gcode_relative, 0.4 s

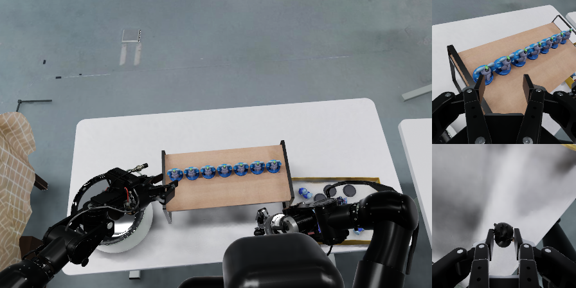R 283 -68 66, 10 29 -95, -89 -41 -22, 30. L 394 217 244, 59 -55 -59, -47 -83 30, 56. Camera 10 48 1278, 44 3 -90, 1 -100 -2

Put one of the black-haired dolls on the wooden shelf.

T1 G91 G1 X-4.6 Y30.8 Z-19.6 A0.8 B-0.6 C1.1 S11.6
T2 G91 G1 X-40.0 Y-7.4 Z-7.6 A10.8 B-1.5 C-12.4 S54.4
